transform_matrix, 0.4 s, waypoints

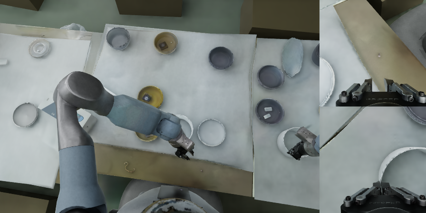R 312 -529 52, 0 0 -100, 78 -63 0, 4. L 239 -70 70, -26 -38 -89, -82 58 0, 24. Camera 142 13 1132, 30 8 -95, 11 -99 -5
right matrix: 0.628 0.778 0.000 0.312 0.778 -0.628 -0.003 -0.529 -0.003 0.002 -1.000 0.052; gripper: 0.004
left matrix: -0.515 -0.816 -0.264 0.239 -0.724 0.578 -0.376 -0.070 0.459 -0.003 -0.888 0.070; gripper: 0.024

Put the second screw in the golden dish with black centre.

right matrix: 0.630 0.777 -0.001 0.312 0.777 -0.630 -0.004 -0.530 -0.004 0.002 -1.000 0.052; gripper: 0.000
left matrix: -0.525 -0.829 -0.193 0.195 -0.779 0.560 -0.283 -0.123 0.342 0.002 -0.940 0.042; gripper: 0.023
